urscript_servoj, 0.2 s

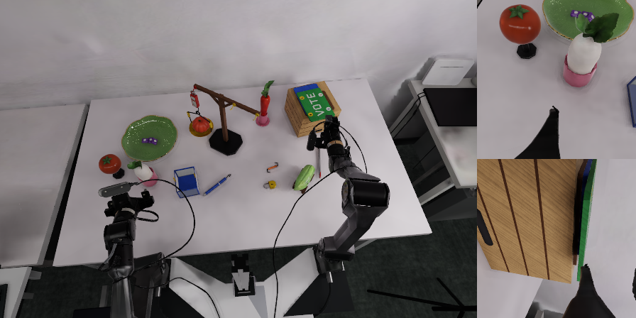R joints -12 99 -44 -6 -37 -89, 469 -374 176, 97 -13 -23, 23 2 97, 36. L joints 11 35 -32 4 42 -6, 208 342 204, 73 17 -66, 22 -98 -1, 76. Camera -148 1 1034, 49 -1 -87, -7 -100 -3
servoj([-0.2108, 1.7229, -0.7712, -0.0978, -0.6486, -1.5484]) # right
rq_move(163) # right
servoj([0.1932, 0.6038, -0.5502, 0.0776, 0.7282, -0.0962]) # left
rq_move(60) # left

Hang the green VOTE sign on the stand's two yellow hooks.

servoj([-0.2194, 1.8093, -0.7189, -0.1355, -0.8737, -1.5173]) # right
rq_move(174) # right
rq_move(58) # left
